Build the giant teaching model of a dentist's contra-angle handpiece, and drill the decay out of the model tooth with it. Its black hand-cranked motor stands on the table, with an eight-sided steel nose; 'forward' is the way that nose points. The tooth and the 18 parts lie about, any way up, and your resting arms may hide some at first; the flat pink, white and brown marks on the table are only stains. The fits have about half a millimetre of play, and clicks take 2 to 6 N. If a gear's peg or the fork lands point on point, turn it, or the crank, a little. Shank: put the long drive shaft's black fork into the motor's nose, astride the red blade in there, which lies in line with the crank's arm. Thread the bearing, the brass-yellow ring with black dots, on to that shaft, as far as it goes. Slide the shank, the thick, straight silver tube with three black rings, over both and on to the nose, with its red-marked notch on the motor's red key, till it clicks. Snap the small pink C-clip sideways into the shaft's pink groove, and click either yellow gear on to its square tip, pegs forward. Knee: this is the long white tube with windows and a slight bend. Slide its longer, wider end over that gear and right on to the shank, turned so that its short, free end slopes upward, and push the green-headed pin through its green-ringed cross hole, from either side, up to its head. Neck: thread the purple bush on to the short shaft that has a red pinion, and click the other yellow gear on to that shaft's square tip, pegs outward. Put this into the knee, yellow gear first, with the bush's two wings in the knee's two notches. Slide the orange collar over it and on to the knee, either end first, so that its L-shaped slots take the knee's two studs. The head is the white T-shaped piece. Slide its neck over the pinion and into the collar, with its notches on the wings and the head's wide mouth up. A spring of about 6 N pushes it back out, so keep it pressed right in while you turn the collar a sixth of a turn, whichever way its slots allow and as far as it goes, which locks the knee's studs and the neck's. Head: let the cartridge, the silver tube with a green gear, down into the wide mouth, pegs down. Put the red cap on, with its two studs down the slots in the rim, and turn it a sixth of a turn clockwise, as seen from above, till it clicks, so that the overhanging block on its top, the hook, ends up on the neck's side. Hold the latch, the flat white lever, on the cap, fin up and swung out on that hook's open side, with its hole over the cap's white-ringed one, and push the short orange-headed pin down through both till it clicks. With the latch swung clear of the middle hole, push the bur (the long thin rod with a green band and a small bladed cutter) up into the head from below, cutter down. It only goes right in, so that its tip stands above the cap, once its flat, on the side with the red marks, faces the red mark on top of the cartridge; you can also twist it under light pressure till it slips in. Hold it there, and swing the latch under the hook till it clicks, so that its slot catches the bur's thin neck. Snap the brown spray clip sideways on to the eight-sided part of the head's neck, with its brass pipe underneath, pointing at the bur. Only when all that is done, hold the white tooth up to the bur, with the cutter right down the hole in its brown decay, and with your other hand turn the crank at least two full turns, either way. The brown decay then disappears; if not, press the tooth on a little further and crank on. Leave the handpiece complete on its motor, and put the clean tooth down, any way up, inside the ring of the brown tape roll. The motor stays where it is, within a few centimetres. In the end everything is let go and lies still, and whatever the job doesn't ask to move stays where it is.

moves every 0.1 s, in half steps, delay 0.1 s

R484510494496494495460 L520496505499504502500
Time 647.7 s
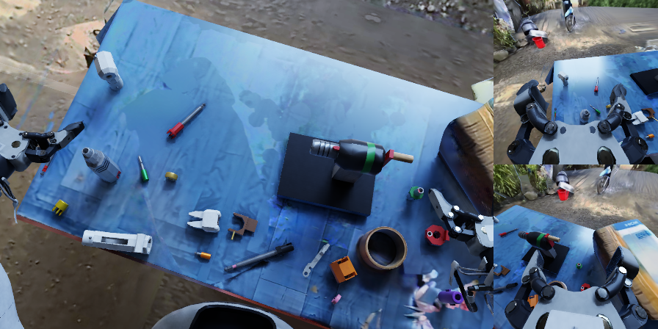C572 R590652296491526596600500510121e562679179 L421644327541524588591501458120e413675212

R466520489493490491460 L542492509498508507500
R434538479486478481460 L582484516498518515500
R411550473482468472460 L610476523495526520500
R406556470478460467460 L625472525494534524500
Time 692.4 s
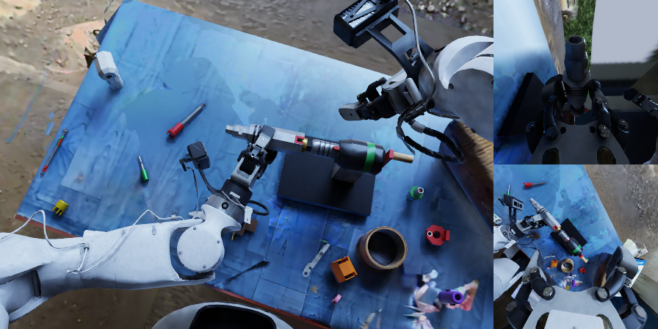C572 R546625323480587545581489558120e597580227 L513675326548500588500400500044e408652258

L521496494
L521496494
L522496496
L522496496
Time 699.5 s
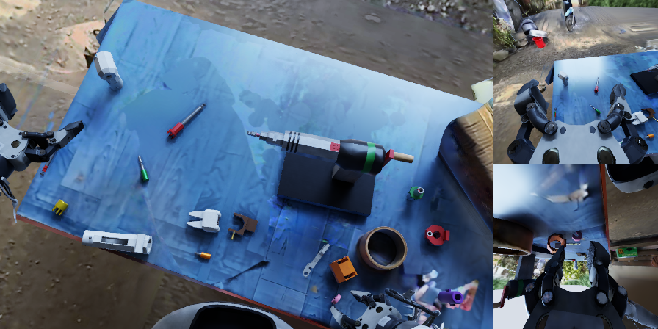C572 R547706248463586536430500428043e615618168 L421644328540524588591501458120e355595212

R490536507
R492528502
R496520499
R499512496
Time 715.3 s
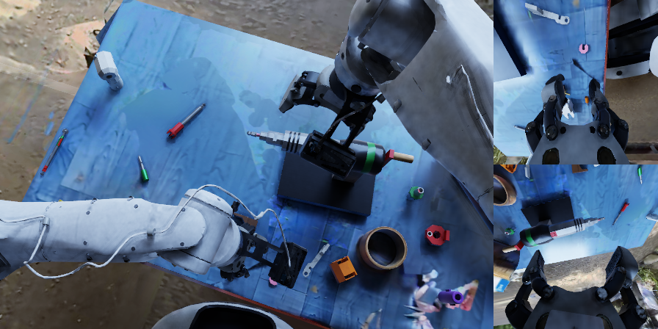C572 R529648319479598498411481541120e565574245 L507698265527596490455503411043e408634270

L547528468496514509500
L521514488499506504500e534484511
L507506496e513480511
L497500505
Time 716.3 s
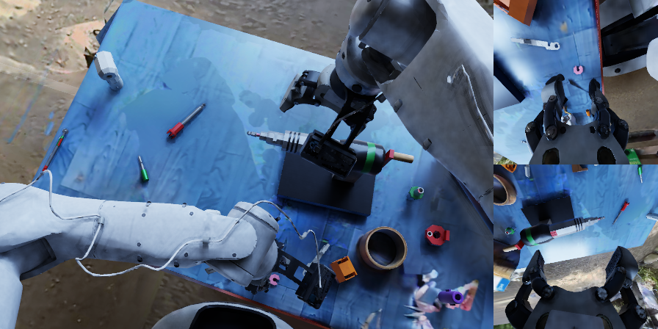C572 R529648318479598498411481541120e565574245 L513702261523596487449501414043e421634272

L504532493501494502500
L509540489501494502500e515504500
L509540487e515502500
L507536494
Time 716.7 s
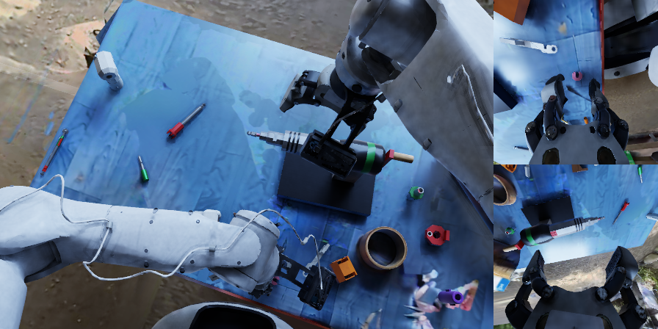C572 R529648318479598498411481541120e565574245 L514709259523597488452500412043e422636272

L506526498
L503518497
L501508498
L501504498
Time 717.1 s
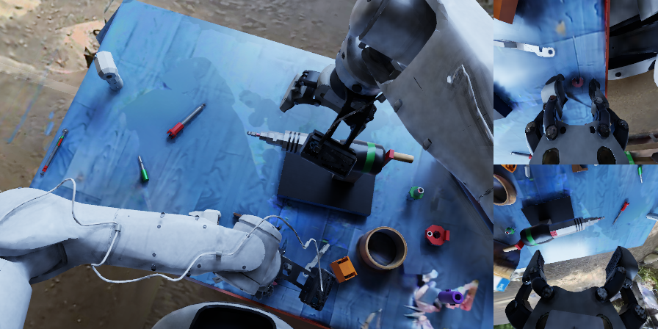C572 R529648318479598498411481541120e565574245 L515712259522597488453500412043e423637271

L502502499499500498460
L502502499499500498460
L500502500500500500470
L500502500500500500482
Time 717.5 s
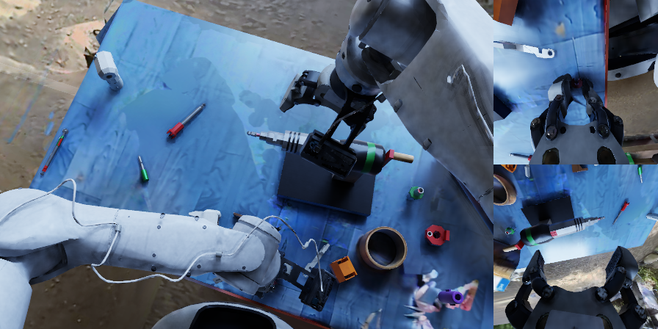C572 R529648318479598498411481541120e565574245 L515712259523597488453500412019e423637271

L500500500500500500482
L500500500500500500482
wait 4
L500490500
L500478500
L494456500488490495490
L485442500476480490490
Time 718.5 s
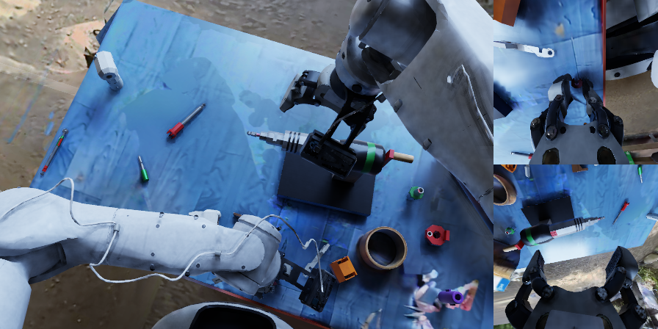C572 R529648318479598498411481541120e565574245 L514708257524596484455497411019e420636271

L480446510464466481490
L479454512454458476490
L475464522448454477490
L480466526448454477490
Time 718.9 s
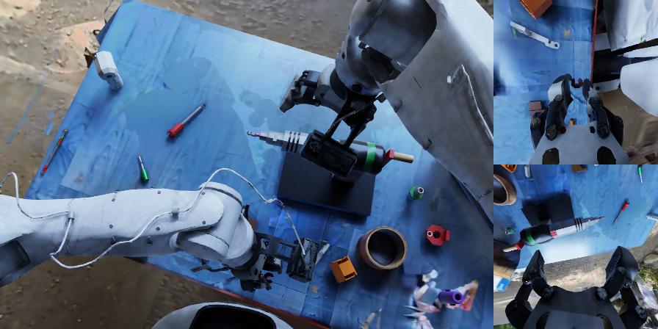C572 R529648318479598498411481541120e565574245 L510698259544582465477472407019e406637268

L484470540448452477490
L483474544448452477490
L486476552448454477490
L486476554448454477490
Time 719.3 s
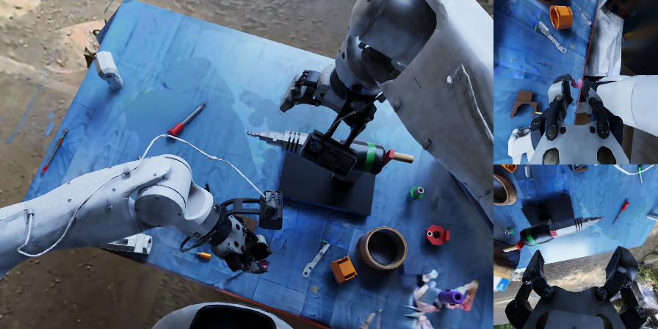C572 R529648318479598498411481541120e565574245 L508691266570557456499440420019e395640261

L486476562448452477490e473528462
L487476566448454477490e479530462
L490476576448454477490
L490476582450456479490
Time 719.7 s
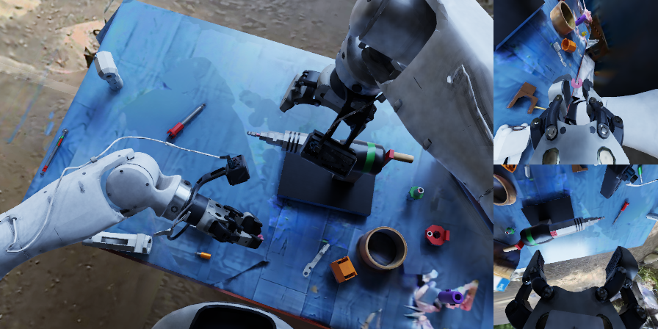C572 R529648318479598498411481541120e565574245 L506685279590527467508414450019e390644255

L489476594450456479490
L491474602453458480490
L496474611457462481490
L500470616462466482490e535528500
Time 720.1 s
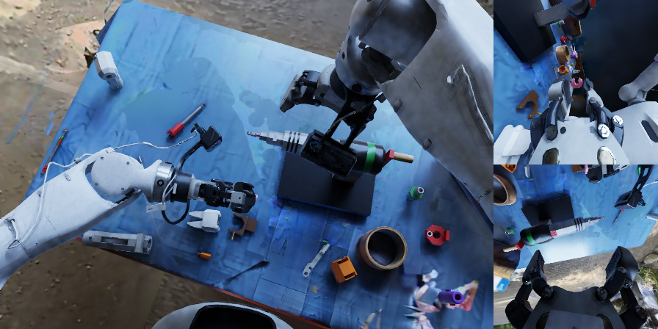C572 R529648318479598498411481541120e565574245 L505679300599505489503401484019e392648253

L502478603474476489490e544522508
L505482590483484492490
L506488559491492496490
L508492535
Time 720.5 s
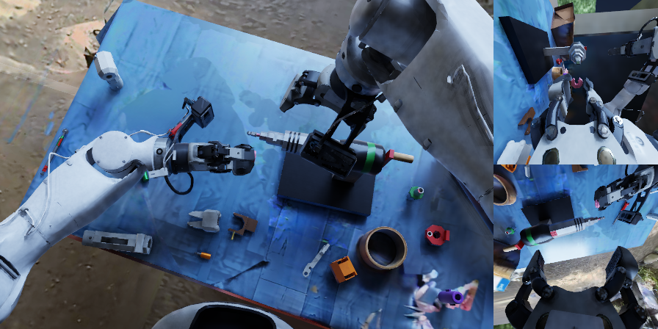C572 R529648318479598498411481541120e565574245 L505675317600499502499400498019e398651254

L506498513
L504496505
hold
hold
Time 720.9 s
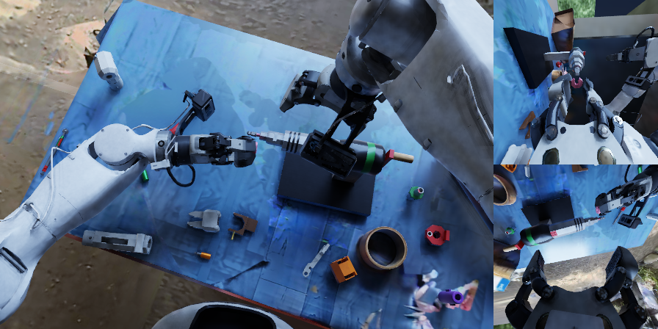C572 R529648318479598498411481541120e565574245 L505675318600499502499400499019e401651256

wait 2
L502498508
L503498512
L501498510
L501498512
L504500513
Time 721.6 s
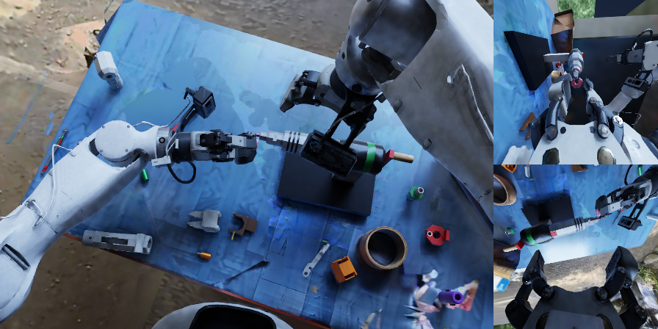C572 R529648318479598498411481541120e565574245 L506675320600499502499400499019e402650257

L503500512
L503498512
L504498513
L503498512
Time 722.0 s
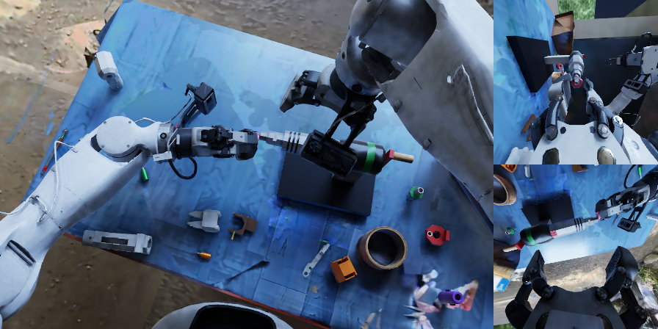C572 R529648318479598498411481541120e565574245 L506675323600499502499400499019e404650258

L503498512
L504498513
L504498513
L504498513
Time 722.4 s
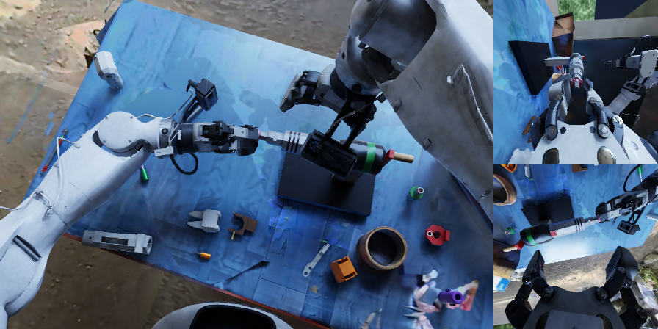C572 R529648318479598498411481541120e565574245 L507675325600499502499400499019e406649260

L504498513
L504498513
L500500500500500500490
L500500500
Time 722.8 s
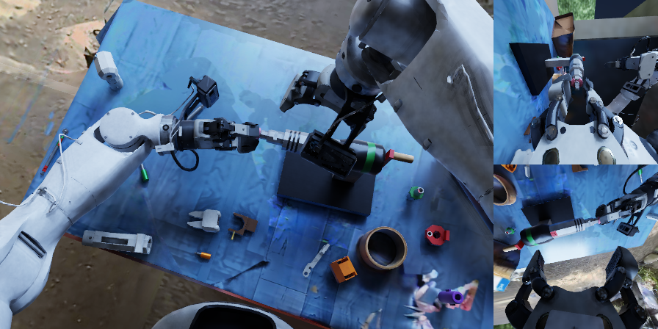C572 R529648318479598498411481541120e565574245 L507675325600499501499400499019e408649260

hold
hold
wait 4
L500500500500500500516
L500500500500500500516
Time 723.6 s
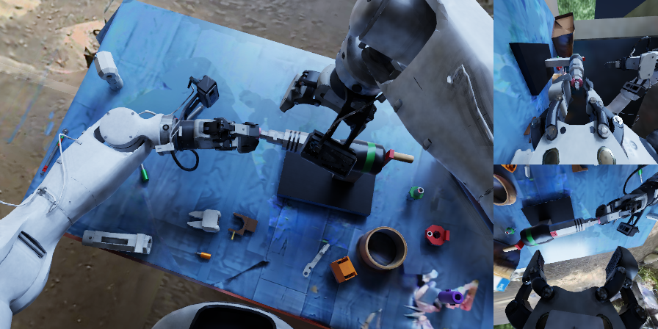C572 R529648318479598498411481541120e565574245 L507675325600499500499400499020e408649260

L500500500500500500514
hold
hold
hold
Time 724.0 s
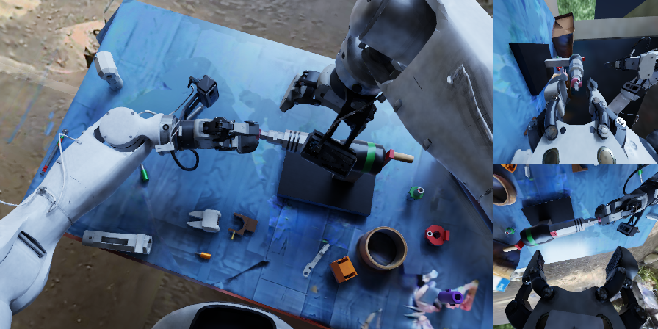C572 R529648318479598498411481541120e566574245 L507675326600499501499400499034e408649260

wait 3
R505500503503498512500 L494500500
R512498505508496523500 L485500500
R522496511516492541500 L460502499
R524494510522488556500 L441502498
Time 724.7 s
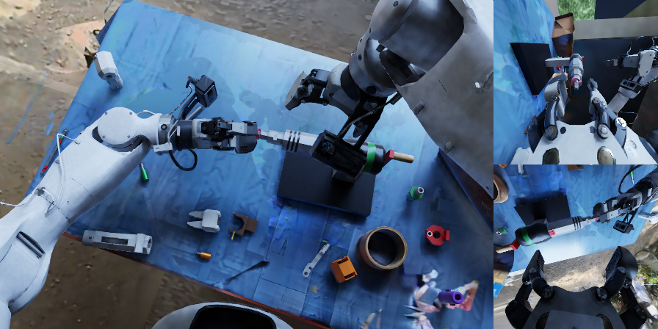C572 R531647320463593503413465535120e574577242 L504675325600498500498400499034e405648259

R529494508524490562500 L416510490503498512511
R525494508524490564500 L401516480508498521511
R526496509524490564500 L389526469512496534507
R530498510522490562500 L389530461514496542500
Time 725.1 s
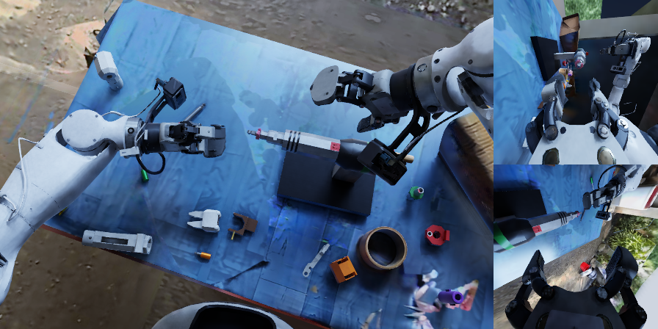C572 R535644322426566513436425517120e590588237 L485678323599512504512401494044e390644254

R528502511515494546500 L392528456517498547500e396450442
R524504510511498530500 L394528457520498550500e410444440
R510500506506498515500 L397522460523496552500
R507502502 L397524460523498554500
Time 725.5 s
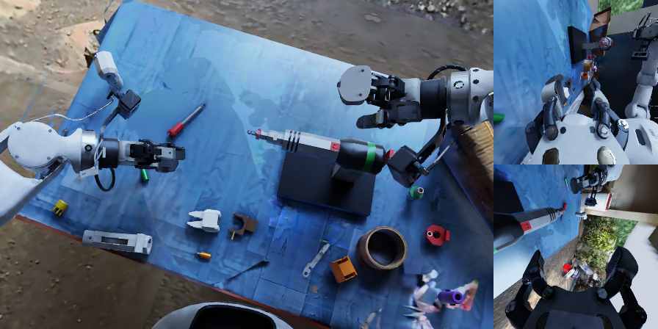C572 R540645324412545515456411508120e595598237 L463685316588546511547414482044e372633243

L401524459523502554500
L401526457523502554500
L399524458527504551500
L399526458526508549500
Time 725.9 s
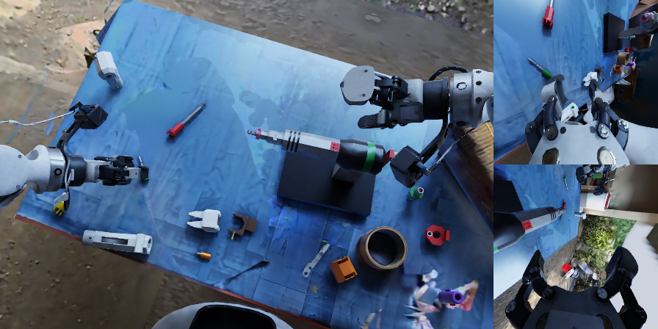C572 R540644324412545515456411508120e595599237 L443689309566572522575442467044e361617233

L396528457524510547500
L394528457525512545500
L389528454524514541500
L386530451521514538500
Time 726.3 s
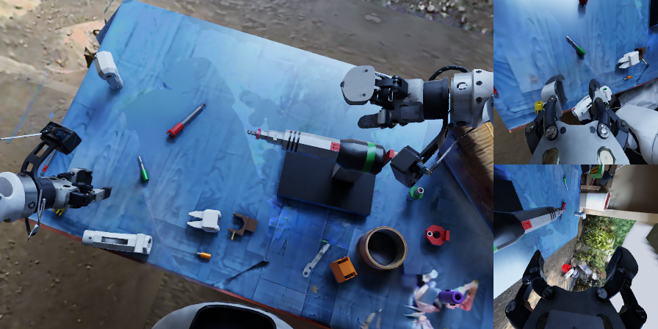C572 R540644324412545515456411508120e595599237 L421695302542584534585476453044e356603224

L386532451517514531500
L386532451514514527500
L410526461509510518500
L437518470503506512500e508462498
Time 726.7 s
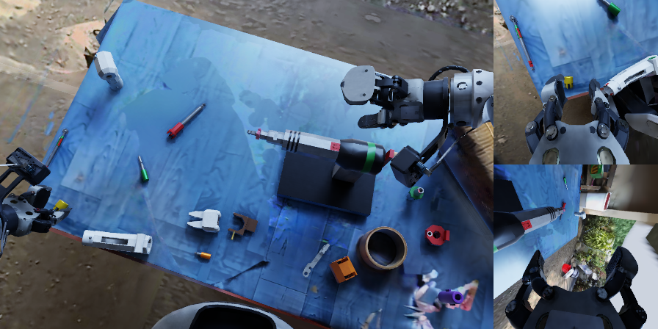C572 R540644324412545515456411508120e595599237 L400700294531586541582498443044e356591218

L467510485502502506500e505476505
L486504494
hold
hold
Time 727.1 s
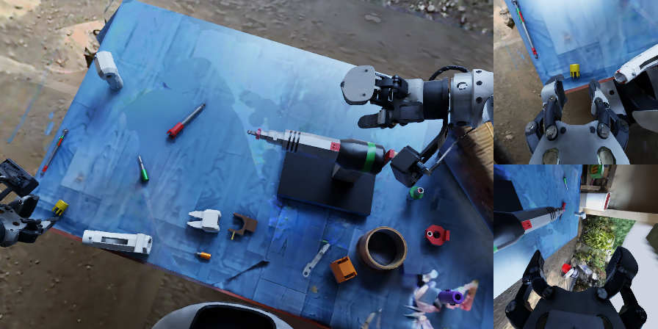C572 R540644324412545515456411508120e595599237 L397701293529586541582500442044e357588218

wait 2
L499508502
L502518506
L505532511500498500500
L506540515500496500500
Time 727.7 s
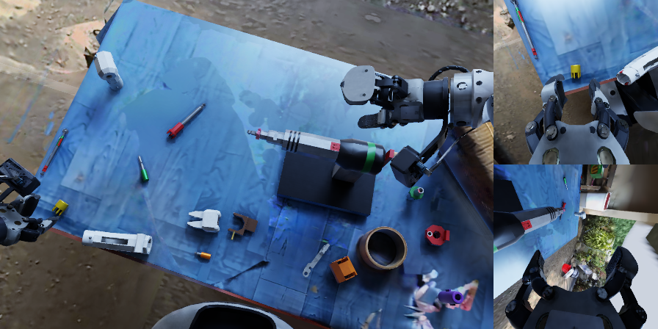C572 R540644324412545515456411508120e595599237 L397704294528587541582500443044e356591219

L508538514
L510534514
L508524512
L506516507
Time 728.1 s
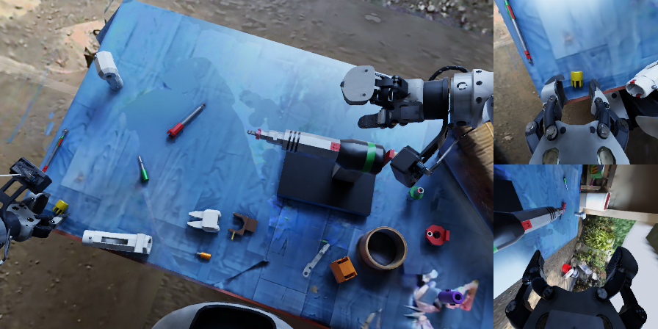C572 R540644324412545515456411508120e595599237 L398711296528587541583500444044e356598221

L501508504
hold
L500502500500500500460
L502500499500500500460
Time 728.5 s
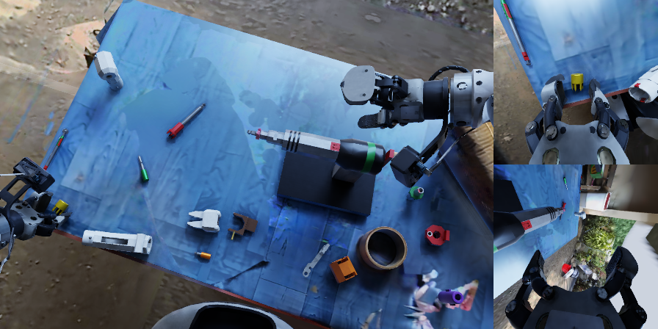C572 R540644324412545515456411508120e595599237 L398711297528587542583500444032e356599222

L502500499500500500469
L500500500500500500480
L502500499500500500480
L502502499500500500480
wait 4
L502490499
L502480499
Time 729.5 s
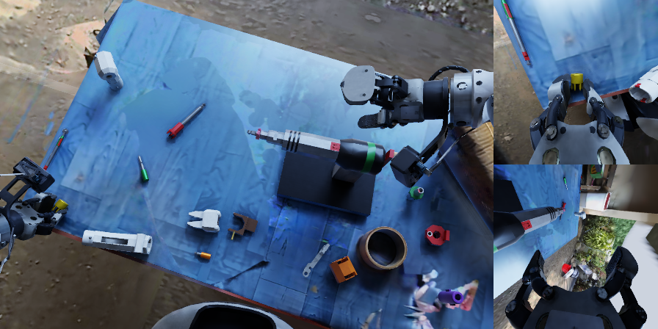C572 R540644324412545515456411508120e595599237 L398711297528587541583501444021e356599221

L521462509501502498490
L543450519505504496490
L580448532510512493490
L605454539514518492490
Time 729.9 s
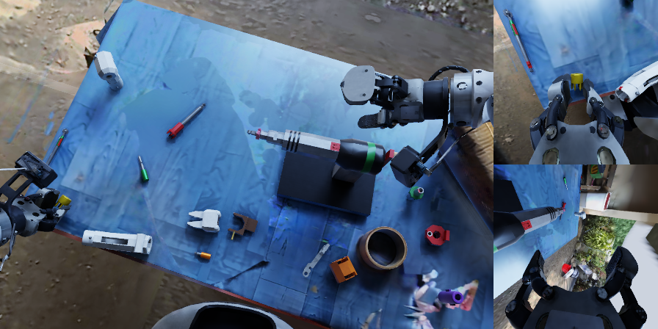C572 R540644324412545515456411508120e595599237 L406704300531585543581501441021e356599222

L620458543520524490490
L620458543522530490490
L616460542525534493490
L614460543527538494490
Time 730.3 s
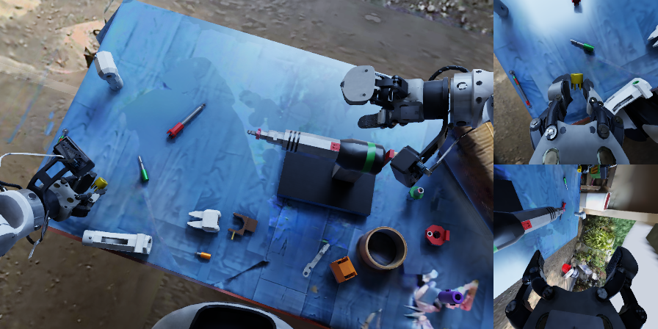C572 R540644324412545515456411508120e595599237 L429696308544576547567507426021e357608226

L611462539529542500490
L603464540532542503490
L603464540535542507490
L600464538536542509490
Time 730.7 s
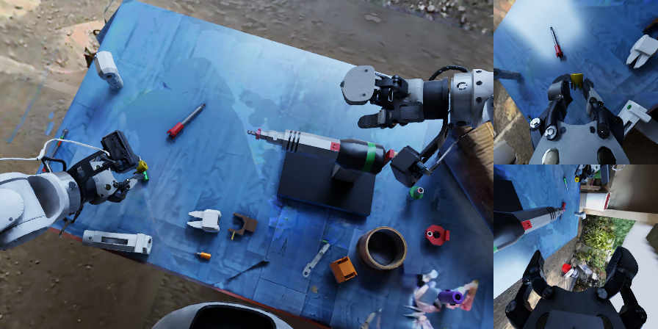C572 R540644324412545515456411508120e595599237 L451690315557567548541528413021e362621233

L600464536535542513490e541568542
L598466537536542517490e548564545
L600464538536538517490
L600464538536534519490
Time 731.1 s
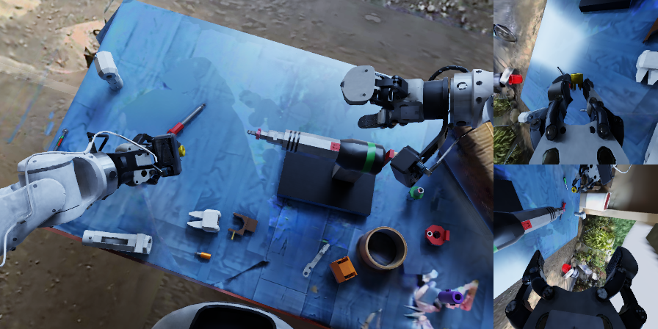C572 R540644324412545515456411508120e595599237 L470683322563562546509554416021e371633242

L602464538535532519490
L603466535532528518490
L588472525522520512490
L574482512512512507490
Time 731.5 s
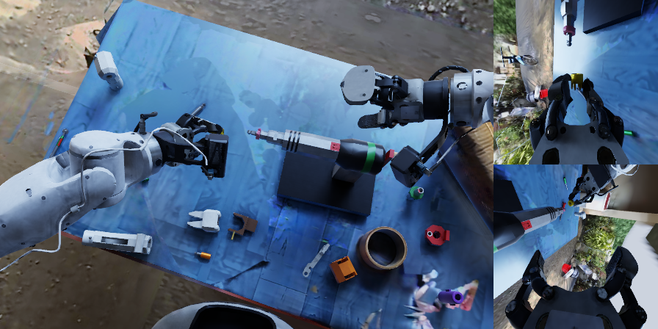C572 R540644324412545515456411508120e595599237 L490677328565560547486570430021e382638253

L543492506507504504490e536516517
L527496499e521514507
L510500497
hold
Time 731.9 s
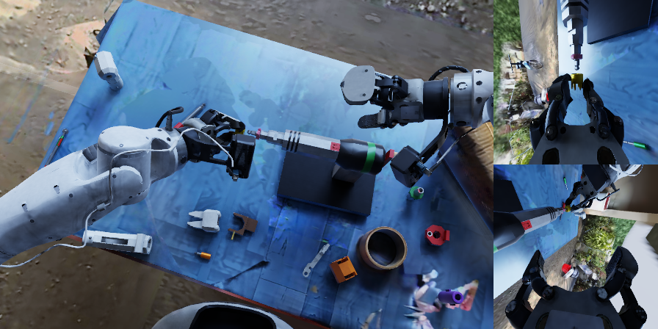C572 R540644324412545515456411508120e595599237 L496676329564560548483572433021e388640257

hold
hold
L500500500501500498490
L502500499505500496490
L502502499505500496490
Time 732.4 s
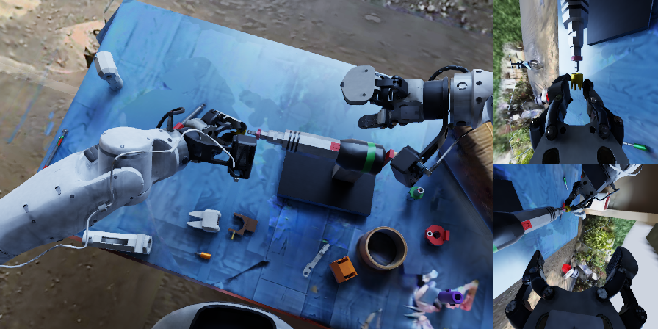C572 R540644324412545515456411508120e595599237 L497676329565558549485574434021e388641256

L503502497505500496490
L507502496
L511502495
L511500495
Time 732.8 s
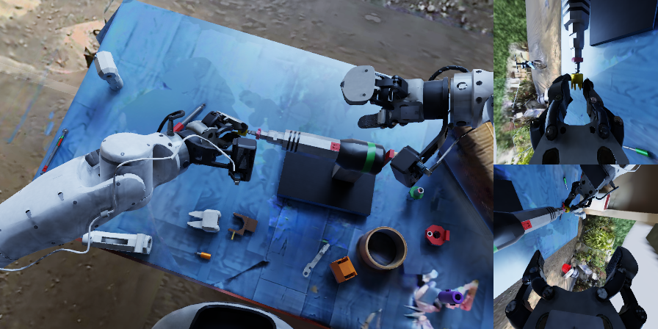C572 R540644324412545515456411508120e595599237 L498676329566556551486575436021e388642256

L513500496
L515500496
L515500496
L500500500500500500490
